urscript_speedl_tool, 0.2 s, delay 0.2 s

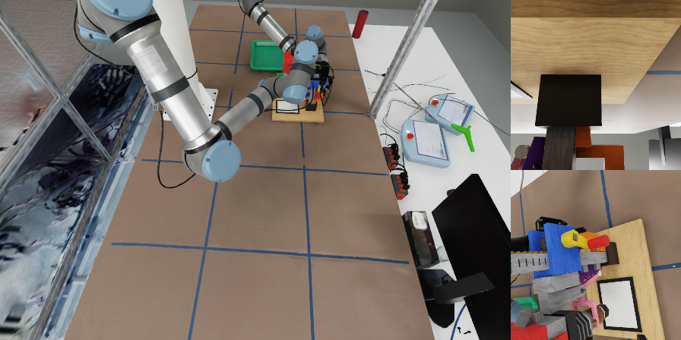R 202 735 965, 10 83 55, -17 56 -81, 40. L 352 895 1103, -4 34 -94, 100 -2 -4, 34. Camera 1005, 1 82 57, 100 -1 0

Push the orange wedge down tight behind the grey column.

speedl(in_tool([0.000, 0.000, 0.000, 0.00, 0.00, 0.00]), a=5) # right
rq_move(138) # right
speedl(in_tool([0.002, 0.000, -0.042, 0.00, 0.00, 0.00]), a=5) # left
rq_move(155) # left
